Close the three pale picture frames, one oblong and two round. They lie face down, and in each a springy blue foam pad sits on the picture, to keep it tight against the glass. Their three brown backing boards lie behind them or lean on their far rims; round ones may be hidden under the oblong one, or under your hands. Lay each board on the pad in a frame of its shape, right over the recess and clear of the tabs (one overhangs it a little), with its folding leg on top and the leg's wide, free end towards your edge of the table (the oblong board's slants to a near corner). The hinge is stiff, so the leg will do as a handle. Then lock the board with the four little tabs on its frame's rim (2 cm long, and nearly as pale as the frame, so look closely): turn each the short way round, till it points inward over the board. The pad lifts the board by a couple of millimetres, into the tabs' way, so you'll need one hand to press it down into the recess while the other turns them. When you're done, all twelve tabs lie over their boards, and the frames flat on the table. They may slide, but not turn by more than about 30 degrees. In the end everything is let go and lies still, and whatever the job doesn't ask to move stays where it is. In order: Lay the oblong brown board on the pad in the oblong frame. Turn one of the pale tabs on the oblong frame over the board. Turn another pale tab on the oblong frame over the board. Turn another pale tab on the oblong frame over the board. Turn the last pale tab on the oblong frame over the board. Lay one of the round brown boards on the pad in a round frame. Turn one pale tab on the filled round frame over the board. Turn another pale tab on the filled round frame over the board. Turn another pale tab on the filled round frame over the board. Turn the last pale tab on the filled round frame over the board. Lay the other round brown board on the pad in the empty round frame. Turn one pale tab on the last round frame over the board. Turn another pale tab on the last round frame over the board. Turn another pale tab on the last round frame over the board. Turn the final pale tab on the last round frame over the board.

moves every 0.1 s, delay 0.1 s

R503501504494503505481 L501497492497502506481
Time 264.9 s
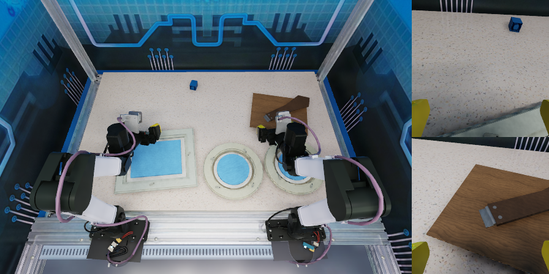C560 R566691376489542590599493515094 L438689376526536589596486477094

R505501508488505510481 L502493483494505513481
R508499512483508514490 L502488476492507518490
R509495515482510516500 L503485474491509521500
R507500512480511517500 L504490473488510523500
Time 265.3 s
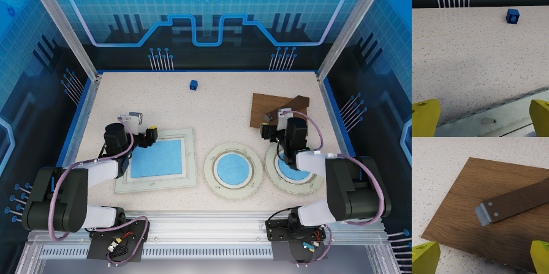C560 R569690380492552585600503508075 L438686370527544586596495473075

R506506508477512517500 L503493474487510524500
R506510506476513517500 L502492472487511524500
R507511505475513517500 L501492471487511524500
R507510504475514517500 L501490470487512523500
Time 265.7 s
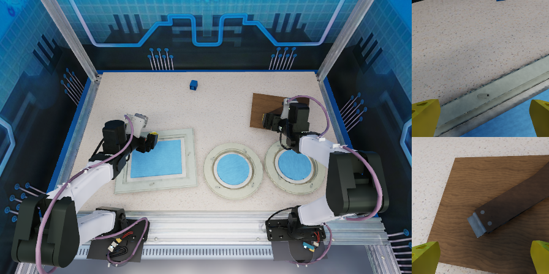C560 R571690384493565575598517494075 L440683363525558577592510462075

R507509504476515516500 L501489470487513523500
R507509504476516515500 L500488469487514522500
R506509503476517514500 L499487468488515521500
R507508502476518514500 L499486467488515521500
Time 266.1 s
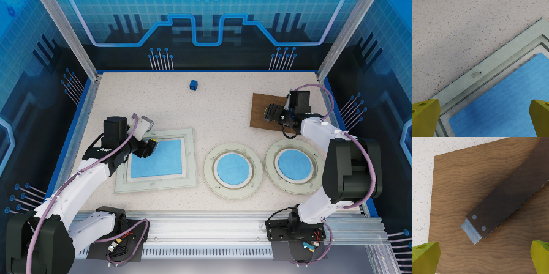C560 R574691389495578562593526475075 L441680355523572566583521449075

R508508501476519513500 L499485466488516520500
R509507500475520512500 L500484466488517519500
R509508499475520511500 L498484466488517519500
R508508497475521509500 L499484465487518518500
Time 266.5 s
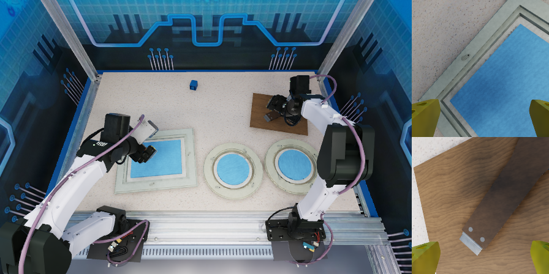C560 R576691394496588547584529454075 L443677347520582554570527434075

R508508495474521508500 L498484464487518517500
R509508494475521507500 L498486466487517516500
R510508492477520505500 L497490468487516515500
R510508488479518504500 L497493472488514513500
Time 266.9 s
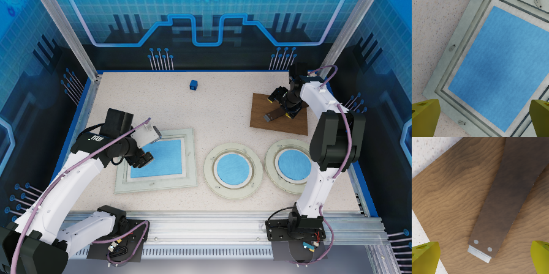C560 R577691398496594534574526438075 L444672340517588544556528422075

R508507485483513502500 L495495479491510510500
R508506487483513501500 L495495486495506507500
R509505490482514500500 L496495491497504505500
R510505494482515500500 L497494494498503503500
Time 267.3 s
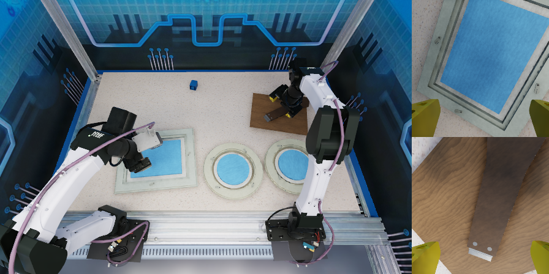C560 R578691400496597523564520426075 L443672335514593535547525415075

R511507491481515500500 L498494496499503503500
R511508486480516499500 L498493497500502502500
R512506485479516499500 L498494498
R510506482482513499500 L499497498
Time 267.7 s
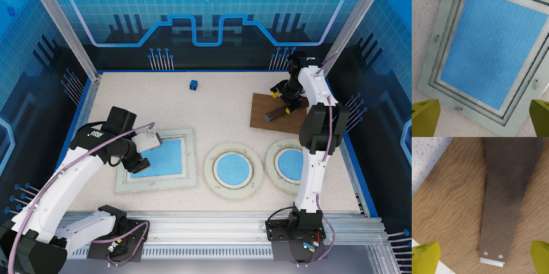C560 R580691404498599514554513417075 L443671334513593534546525415075

R508506478484509499500 L499499498
R506507474486506499500
R506504479489504499500
R505505484491504499500
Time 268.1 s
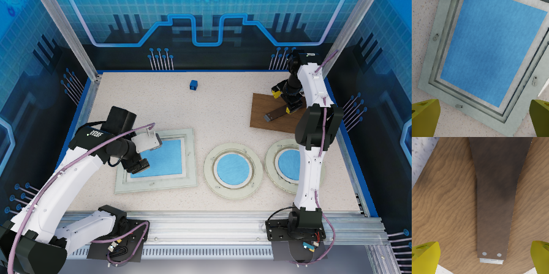C560 R581692402498600508549508413075 L443671334512593534545525414075

R505504486492503498500
R505504488493502498500
R504504490495501499500
R502502493496501500500
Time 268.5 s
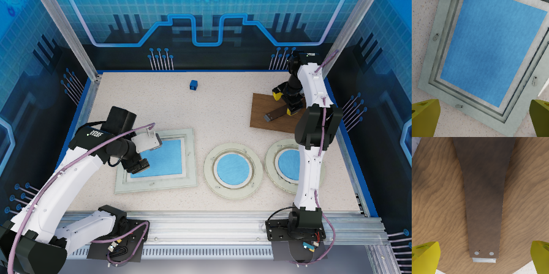C560 R582693400499600502547502412075 L443671334512593534545525414075

R501501497
hold
hold
hold
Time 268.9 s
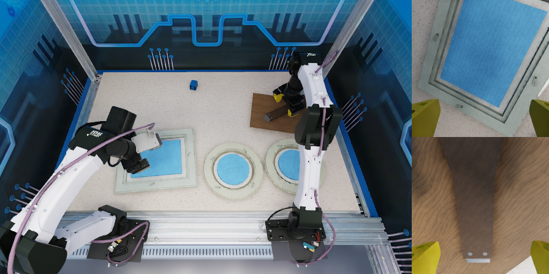C560 R582693398499600500547500412075 L443671334512593534545525414075

hold
hold
hold
hold
hold
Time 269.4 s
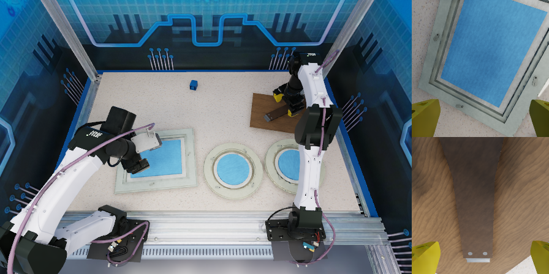C560 R582693399499600500547500412075 L443670334512593534545525414075

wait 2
R499510502499500500500
R500518503498500500500
R500517503
R500518507
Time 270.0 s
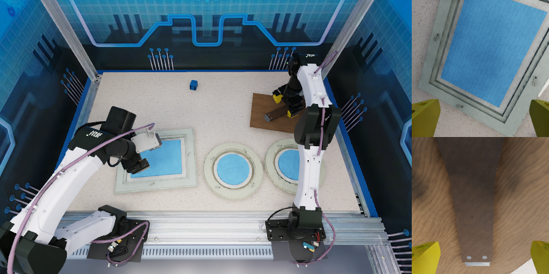C560 R582696398499600498547498412075 L443670334512593534545525414075

R500514510
R500513512
R500511512503500499500
R500509510504500499500
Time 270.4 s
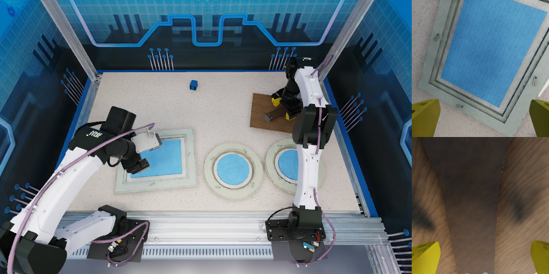C560 R582701399499600494547495412075 L443670334512593534545525414075

R500506510505500499500
R500506509504500499500
R500505507504500499500
R500505507504500499500
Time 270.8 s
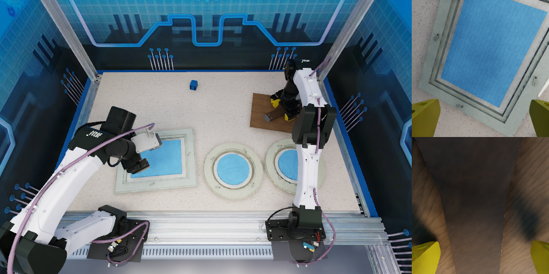C560 R582703399499600495547496412075 L443670334512593534545525414075

R500507506503500499500
R500504505503500499500
R500504505503500499500
R500504506503500499500
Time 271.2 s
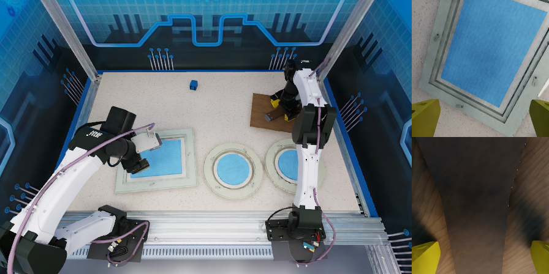C560 R582704400499600495547496412075 L443670334512593534545525414075

R500504505503500499500
R500504505503500499500
R500504505503500499500
R500504505503500499500
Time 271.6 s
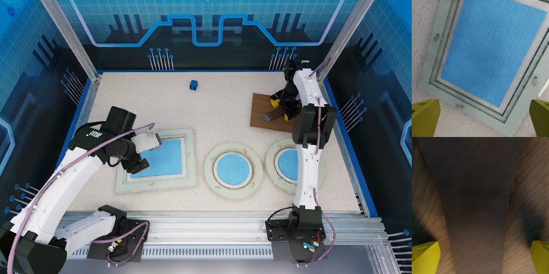C560 R582704400499600495547496412075 L443670334512593534545525414075

R500504505503500499500
R500493502503500499500
R500482499503500499500
R500478500504500497500
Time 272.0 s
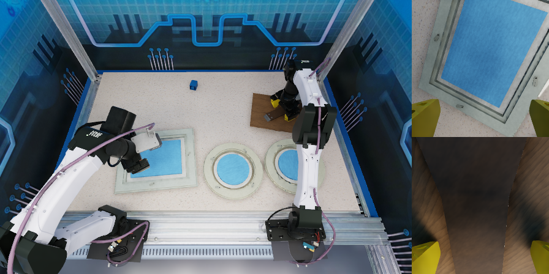C560 R582704400499600495547496412075 L443670334512593534545525414075

R501473501505500494500
R502475504506500491500
R503476507507500489500
R501478509508499489500
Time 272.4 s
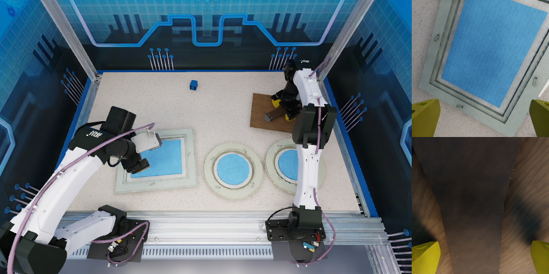C560 R584704400503600495546495411075 L443670334513593534545525414075

R500479512509499488500
R501481514510499488500
R501481514510499491500
R500482514510500494500
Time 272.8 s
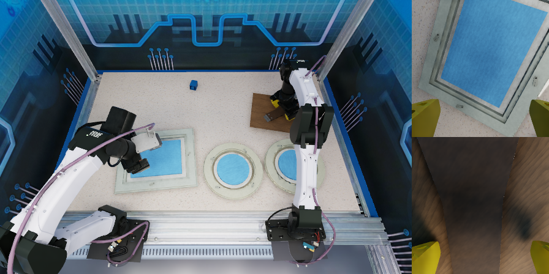C560 R584703401513599497546491412075 L443670334512593534545525414075

R500482511508500496500
R498483509508500497500
R497483509507499498500
R497483509507499498500
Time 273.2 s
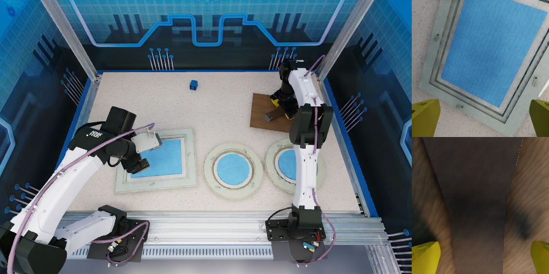C560 R585703402516599498546491411075 L443671334512593534545525414075

R497483507507499499500
R497484506506499499500
R499488504504500499500
R500497502
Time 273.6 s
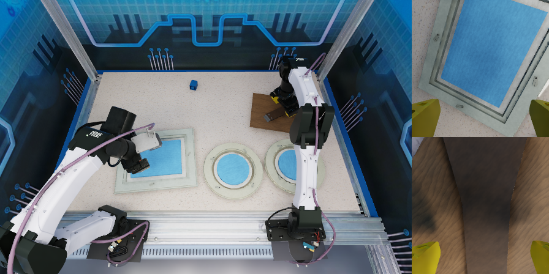C560 R584699403517599504546495412075 L443671334512593534545525414075

R500504500
R500505500
R500505500
R500505500
R500505500
R500504500
R500504500
R500504500
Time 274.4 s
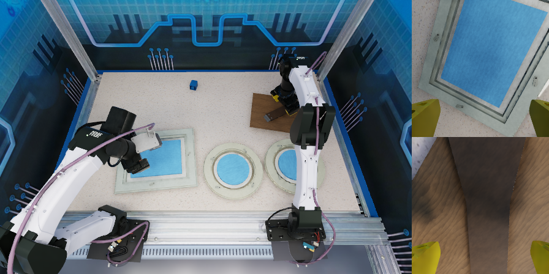C560 R584698404517598505546497411075 L443671334512593534545525414075

R500506499
R500507498
R500507498
R500506498
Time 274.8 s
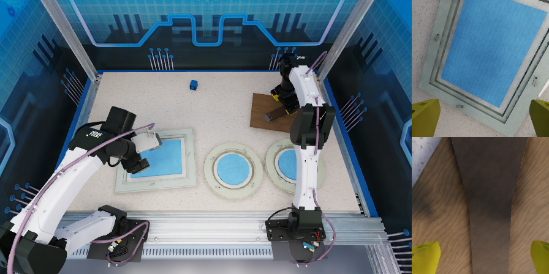C560 R584698404517598506546497411075 L443671334512593534545525414075

R500503498
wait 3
R501506497498499505500
R503511496496499509500
R503517496496499508500
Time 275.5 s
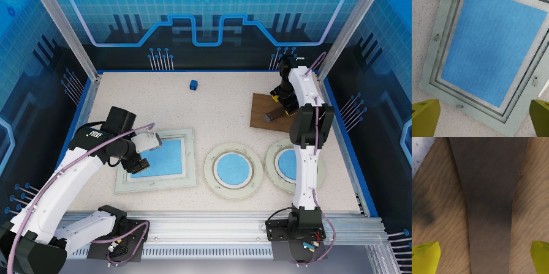C560 R583699404516599504546497411075 L443671334512593534545525414075

R502520497496499507500
R503516498497499505500
R502515499498498504500
R502516499499498504500
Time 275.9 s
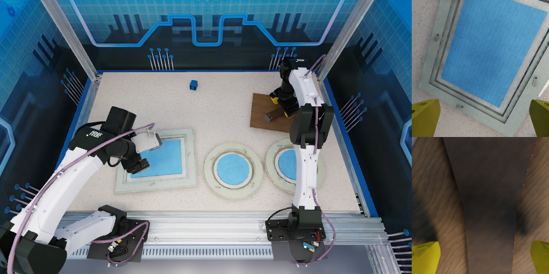C560 R584702403513599502546495412075 L443671334512593534545525414075

R502514499500499503500
R502512500500499503500
R502513500500499503500
R502516499499499503500
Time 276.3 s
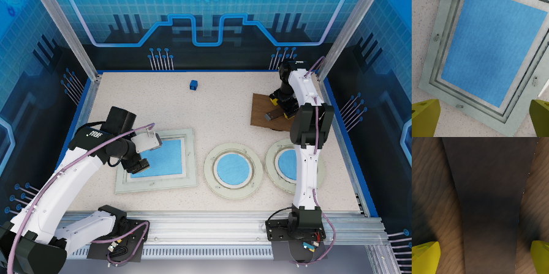C560 R584704403513599502547495412075 L443671334512593534545525414075

R502518498499499503500
R502518498498499503500
R502518498498499503500
R502518498498499503500
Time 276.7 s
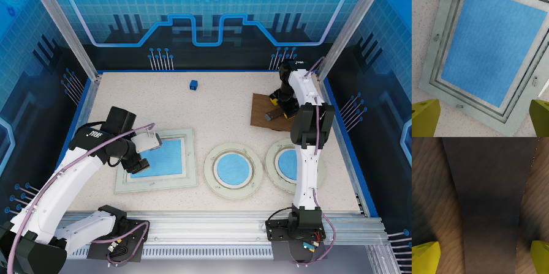C560 R584704403513599502547496412075 L443671334512593534545525414075

R502518498498499503500
R502518498498499503500
R502518498498499503500
R502518498498499503500
R502518498498499503500
R502508497498499503500
R502498497498499503500
R501489495498500503500
R501480493498500504500
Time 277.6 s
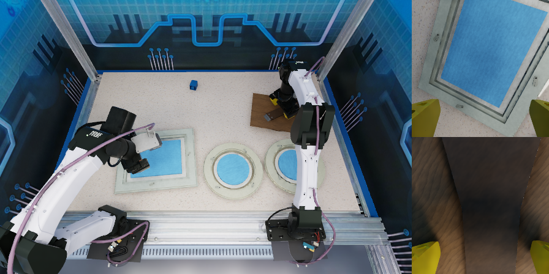C560 R584703404513599503547497412075 L443671334512593534545525414075

R501484491497500504500
R501491490497500504500
R502498490496500503500
R502499491496500503500
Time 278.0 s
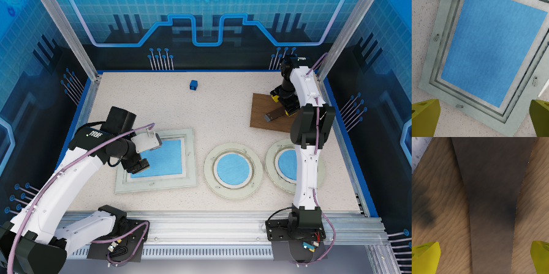C560 R583699404512599504547498412075 L443671334512593534545525414075

R502499491496500503500
R502499492497500503500
R502499495498500503500
R502499497
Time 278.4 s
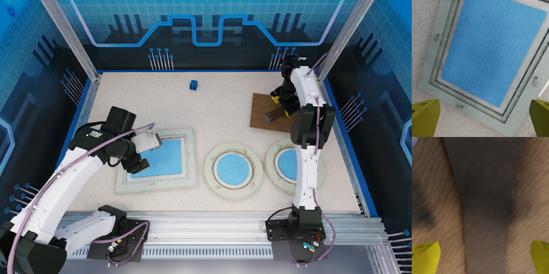C560 R584699402511599502547496412075 L443671334512593534545525414075

R501499498
hold
R499499500
R499498501
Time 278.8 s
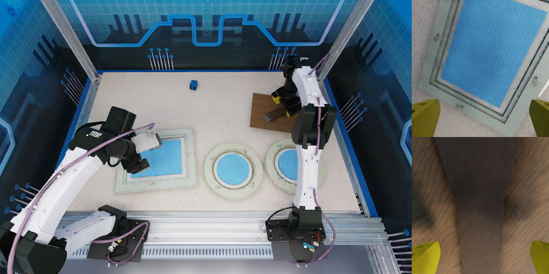C560 R584700401509600500547496412075 L443671334512593534545525414075

R499498501
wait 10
R501503504
R502508507501499500500
R502515506
R501525502
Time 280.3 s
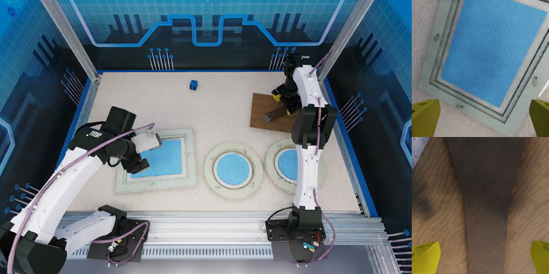C560 R584697403509600503547499412075 L443671334512593534545525414075

R501528502
R501528503
R501526505
R501523505
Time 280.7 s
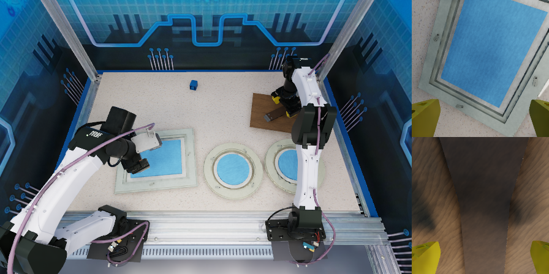C560 R584701402509600501547497412075 L443671334512593534545525414075

R501522504
R501521504
R501522503
R501521504
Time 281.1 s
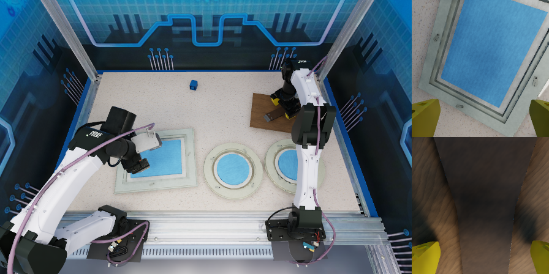C560 R584704402509600501547496412075 L443671334512593534545525414075

R501518504
R501517503
R501517503
R501517503
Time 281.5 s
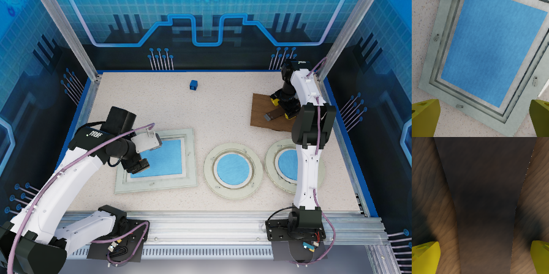C560 R584704402509600501547496412075 L443671334512593534545525414075

R501517503
R501517503
R501517503
R501517503
R501517503500499500460
R501517503500499500460
R502517500499500499460
R500517499498500500461
